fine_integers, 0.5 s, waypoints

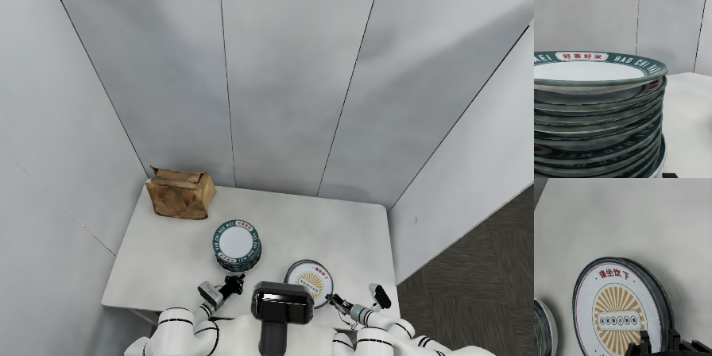R 209 -217 99, 42 47 -78, -50 -60 -63, 25. L 286 136 36, 76 -55 -35, -58 -81 0, 0. Camera -94 24 1387, 54 3 -84, 8 -100 2
20860,-21676,9915,-23376,8517,-3215,2543,28556,13565,3587,22149,-7123,15352,1

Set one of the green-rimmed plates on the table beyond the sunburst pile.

21153,-21064,10424,-23414,8556,-3216,1394,28544,13533,3526,22081,-7087,15419,64
